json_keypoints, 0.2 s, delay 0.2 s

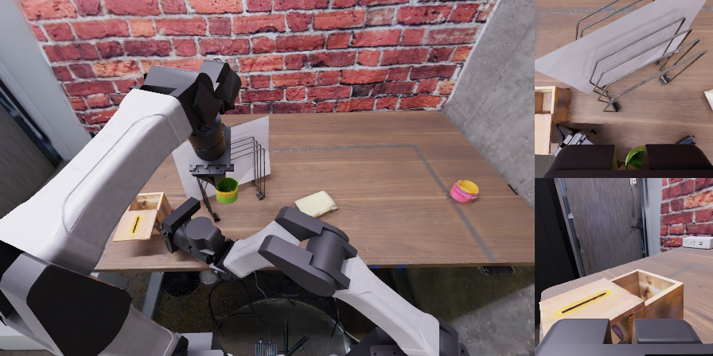R 310 347 43, 52 85 1, 85 -52 -14, 0. L 293 161 244, 48 9 -88, 5 -100 -7, 2. Camera -73 53 630, 70 -1 -72, -2 -100 -1
{"right": {"points": [247.2, 244.8, 41.3, 301.6, 352.2, 44.4, 318.5, 341.9, 41.7]}, "left": {"points": [235.7, 150.6, 348.8, 293.2, 150.1, 242.9, 292.2, 171.8, 244.5]}}

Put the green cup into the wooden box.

{"right": {"points": [247.2, 244.8, 41.2, 301.6, 352.2, 44.1, 318.5, 341.8, 41.4]}, "left": {"points": [233.3, 213.1, 358.8, 290.6, 212.2, 252.8, 290.2, 232.2, 254.4]}}
